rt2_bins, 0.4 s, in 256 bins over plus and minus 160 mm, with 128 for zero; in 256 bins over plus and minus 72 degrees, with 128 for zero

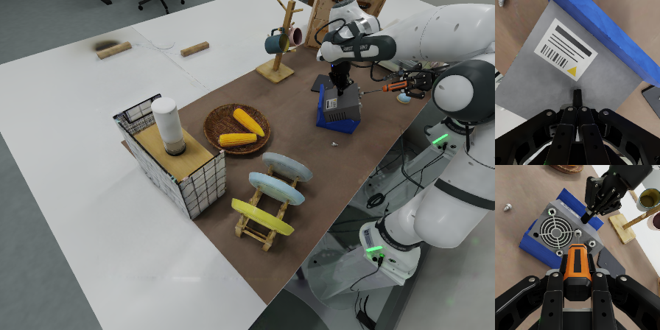R 322 -19 217, 73 44 -52, 68 -50 54, 25. L 484 68 134, -32 -19 -93, 89 -40 -23, 0. Camera 254 958 743, 34 -44 -83, -72 -69 8

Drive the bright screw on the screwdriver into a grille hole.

0 130 129 124 128 128 128 254 128 128 128 128 128 128 255
